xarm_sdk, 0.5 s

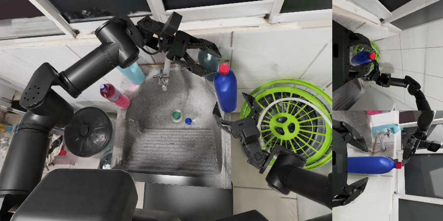R 439 -232 127, 93 35 -8, 36 -93 2, 94. L 491 -195 266, -24 -85 -47, -96 27 1, 50. Camera 150 -200 948, 26 23 -94, 6 -97 -22
right.set_servo_cartesian([439.2, -232.0, 127.2, 165.7, -85.0, 35.0])
right.set_gripper_position(847)
left.set_servo_cartesian([490.9, -194.8, 265.5, 179.3, -62.2, -105.0])
left.set_gripper_position(449)

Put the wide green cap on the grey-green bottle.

right.set_servo_cartesian([369.2, -155.9, 195.3, -88.1, -74.0, -45.8])
right.set_gripper_position(733)
left.set_servo_cartesian([444.8, -141.7, 175.6, 170.8, -57.4, -70.6])
left.set_gripper_position(491)
